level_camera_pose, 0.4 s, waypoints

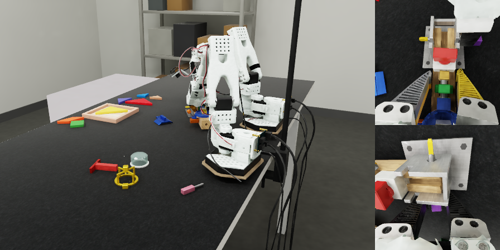R 58 312 1031, 13 98 -18, -7 19 98, 13. L 41 306 954, -12 71 69, 99 3 14, 25. Camera 340, 0 35 94, 100 0 0
R515578508513598482493519598013 L510577488488571569599503514025

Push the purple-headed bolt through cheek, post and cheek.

R515578507512598483491518598026 L509578488487569571599503514000
